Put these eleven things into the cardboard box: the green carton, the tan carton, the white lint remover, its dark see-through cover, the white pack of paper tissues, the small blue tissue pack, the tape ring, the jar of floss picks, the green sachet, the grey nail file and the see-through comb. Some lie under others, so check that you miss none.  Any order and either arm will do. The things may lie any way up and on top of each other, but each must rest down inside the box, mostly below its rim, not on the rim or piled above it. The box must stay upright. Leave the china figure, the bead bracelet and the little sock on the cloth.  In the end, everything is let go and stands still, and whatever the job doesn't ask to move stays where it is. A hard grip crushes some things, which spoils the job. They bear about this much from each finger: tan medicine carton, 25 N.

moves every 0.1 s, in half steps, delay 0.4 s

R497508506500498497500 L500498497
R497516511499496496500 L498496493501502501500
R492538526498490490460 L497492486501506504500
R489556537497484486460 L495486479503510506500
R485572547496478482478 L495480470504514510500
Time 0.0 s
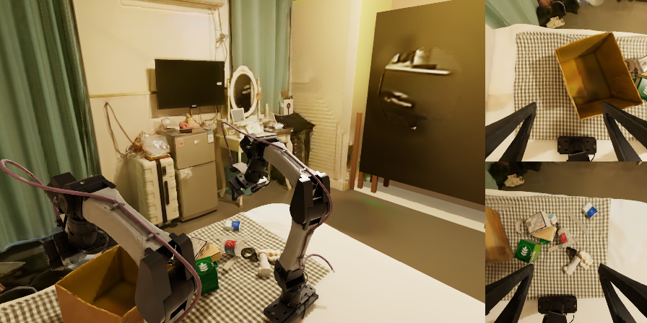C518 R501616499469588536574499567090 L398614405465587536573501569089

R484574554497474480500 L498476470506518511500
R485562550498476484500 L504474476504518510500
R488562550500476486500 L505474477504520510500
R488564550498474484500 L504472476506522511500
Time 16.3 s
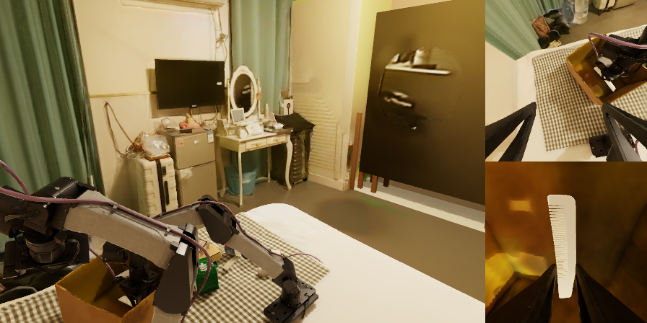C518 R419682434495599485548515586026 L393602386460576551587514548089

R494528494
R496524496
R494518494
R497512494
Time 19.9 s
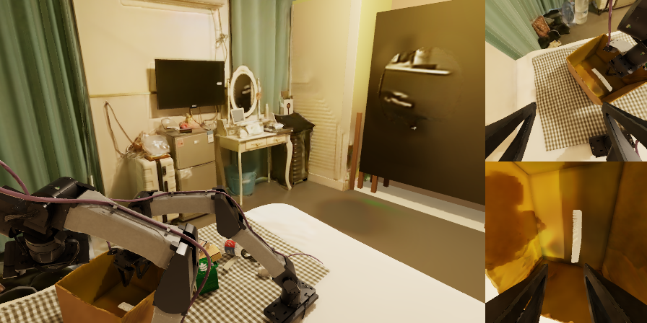C518 R417654432481597486547522586054 L393602386460576551587514548089

R578458546508520486500
R580458544510520490500
R584458546510522493500
R571460539507518496500
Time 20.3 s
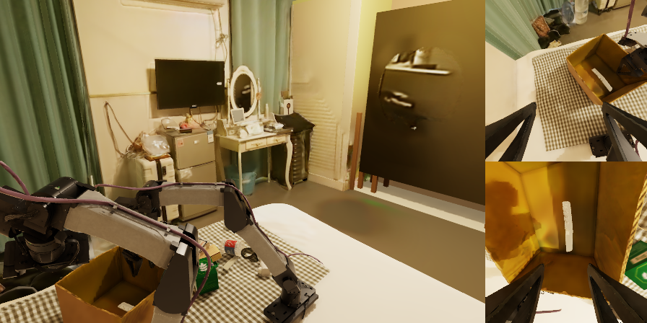C518 R426648436486598489555517582060 L393602386460576551587514548089

R570456543508520500500
R573458546510522501500
R588464550511524500500
R588460553513526504500
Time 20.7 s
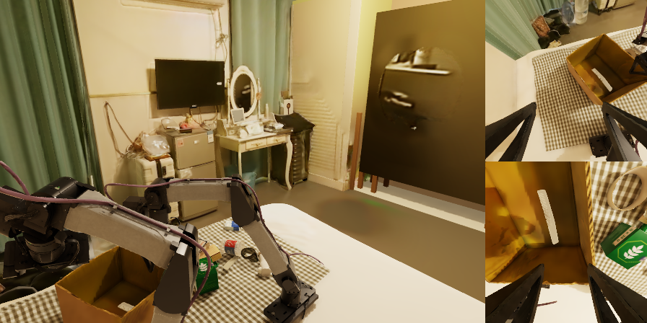C518 R437648441495600493563509577060 L393602386460576551587514548089

R584464554514526508500
R583468553514526508500
R581478554514526508500
R580486553514526508500
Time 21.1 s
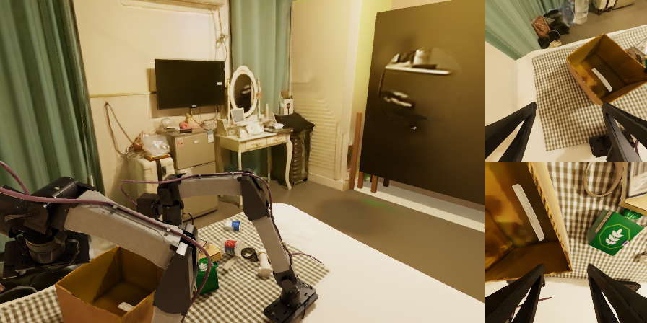C518 R448647446499600496571504570060 L393602386460576551587514548089

R580496553514526508500
R577502550516524510500
R554496539514518508500
R551500539514518508500
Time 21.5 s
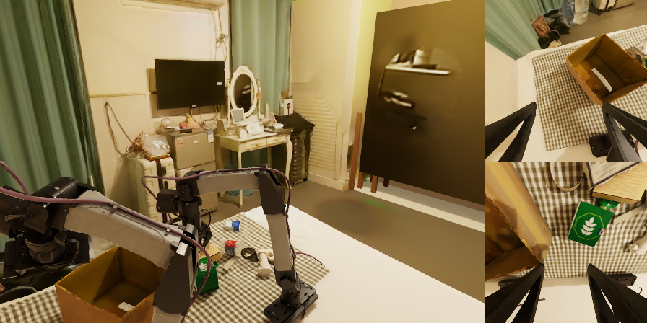C518 R462647453499600501579500561060 L393602386460576551587514548089

R554506542514520508500
R554506539513518510500
R559504540513518510500
R559506543514518511500
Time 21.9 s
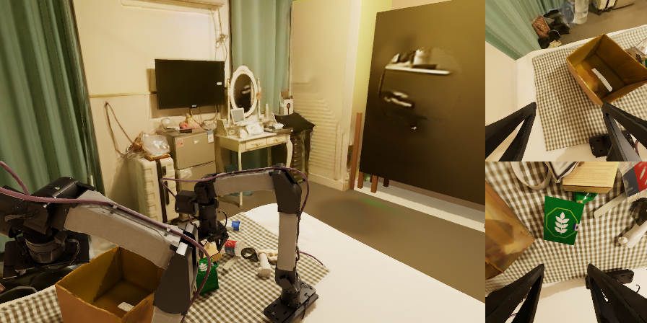C518 R473651459500600505585497552060 L393602386460576551587514548089

R554506539514516508500
R559510540516516507500
R560512542517516508500
R554510539514514508500
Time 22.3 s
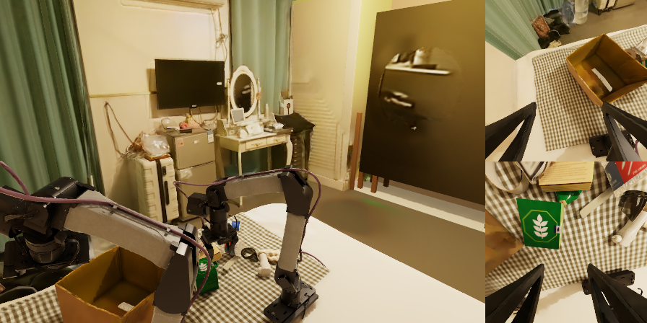C518 R482656463499600509590497544060 L393602386460576551587514548089

R556508540516514507500
R556512543516512507500
R544506535514508505500
R547506535514508505500
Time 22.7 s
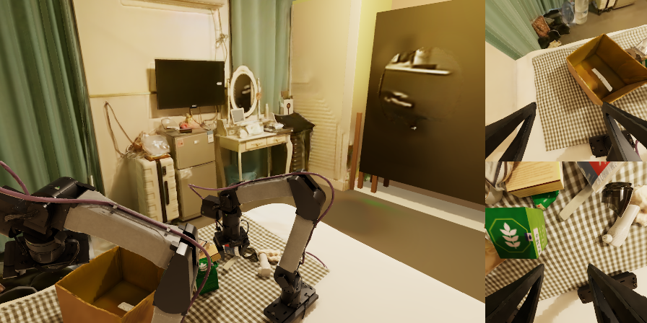C518 R492661468500599512594496533060 L393602386460576551587514548089

R546508536516508507500
R557514539516512507500
R559514540516510507500
R551510539516508507500
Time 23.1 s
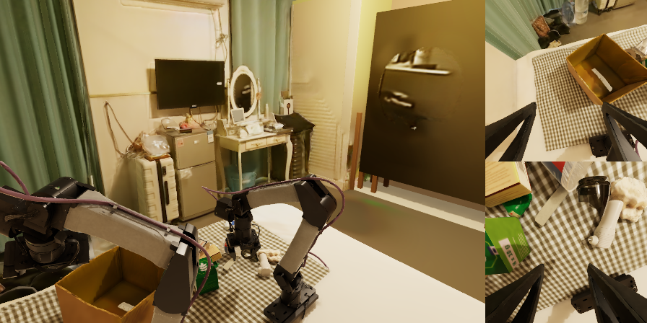C518 R500666472500599516597496525060 L393602386460576551587514548089

R547510538514506505500
R529502528513500504500
R523500525513500504500
R519498524513500504500
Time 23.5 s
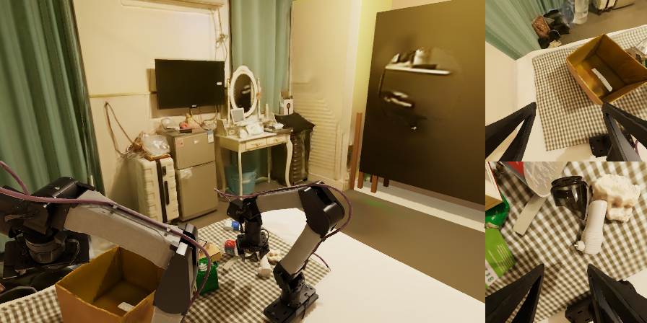C518 R510670477500598519599497515060 L393602386460576551587514548089

R524500524511502506500
R517494520510500504500
R514492517510500504500
R510492515510498504500
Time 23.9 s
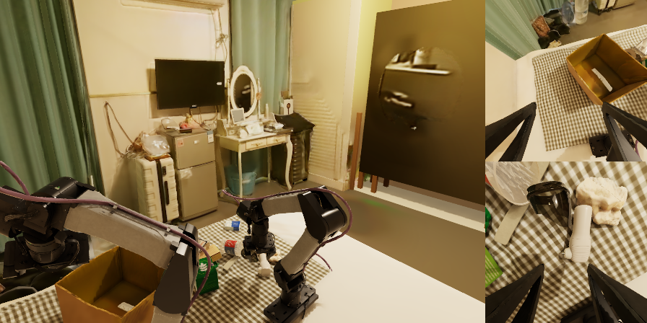C518 R515674480500598522599498511060 L393602386460576551587514548089

R513494515509500506500
R514494514509500506500
R512494514509500506500
R510494513510500504500
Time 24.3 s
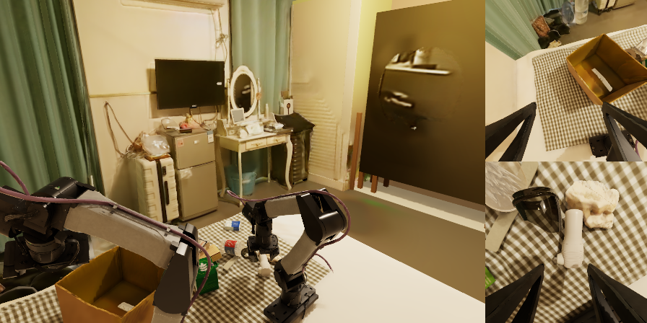C518 R518675482500597524600498508060 L393602386460576551587514548089

R506492511510498504500
R503488511507498504500
R502486510507498504500
R500484508507498504500
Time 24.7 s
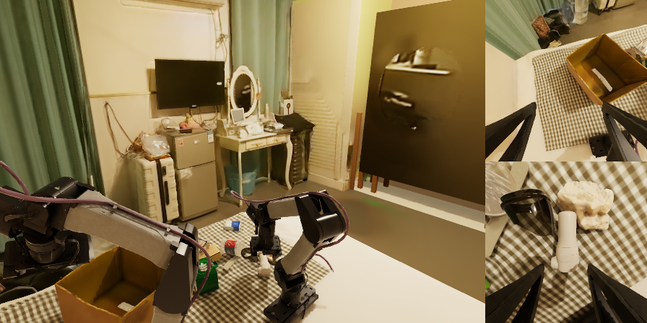C518 R521677483500597525600499506060 L393602386460576551587514548089

R499484507507498504500
R500486508506498503500
R499488507506498503500
R500490506
